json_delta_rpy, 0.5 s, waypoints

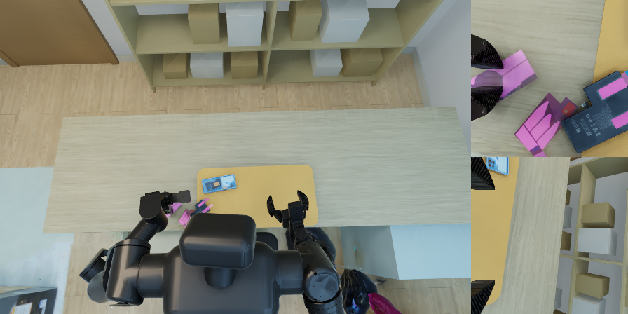R 277 -230 219, 83 11 -55, 15 -99 3, 105. L 261 282 14, 0 0 -100, -99 -15 -1, 22. Camera 46 -44 1406, 31 1 -95, -2 -100 -1

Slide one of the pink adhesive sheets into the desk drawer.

{"left": {"position": {"x": -17.9, "y": 10.1, "z": -2.6}, "rotation": {"roll": 0.0, "pitch": 0.1, "yaw": 0.0}}}
